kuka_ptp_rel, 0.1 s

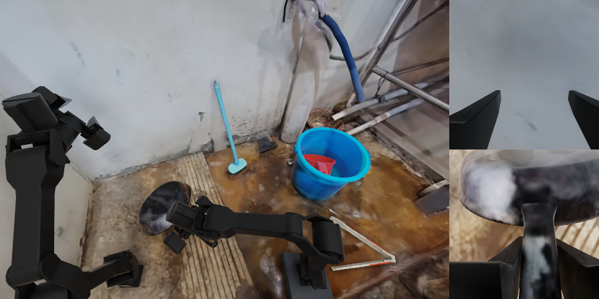R joints 76 103 78 -30 13 17, 148 129 122, 36 49 -79, 82 -58 1, 18. L joints 15 70 93 -36 0 -119, 351 402 455, 94 25 -22, 6 52 85, 63. Camera -95 -11 796, 65 -1 -76, -1 -100 0

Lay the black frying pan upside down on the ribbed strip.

R: PTP_REL {A1 0.31, A2 -0.25, A3 -3.07, A4 2.73, A5 0.24, A6 0.11}
R: GRIP(0.0)
L: GRIP(64.6)
